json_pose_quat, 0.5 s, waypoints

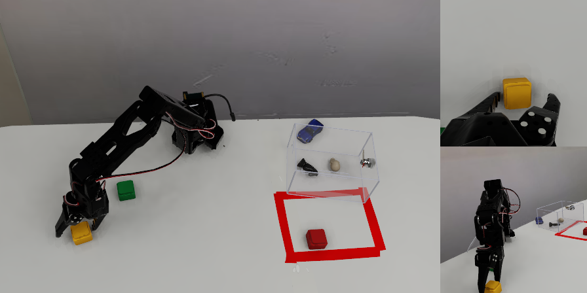R 149 -243 20, 9 -15 -98, 15 -97 16, 53. Camera 528 -120 730, -58 18 -79, 22 97 6
{"arm": {"position": [0.149, -0.243, 0.020], "rotation": [0.077, 0.993, 0.081, 0.040], "gripper": 0.053}}

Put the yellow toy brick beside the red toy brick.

{"arm": {"position": [0.152, -0.243, 0.017], "rotation": [0.080, 0.993, 0.081, 0.041], "gripper": 0.019}}
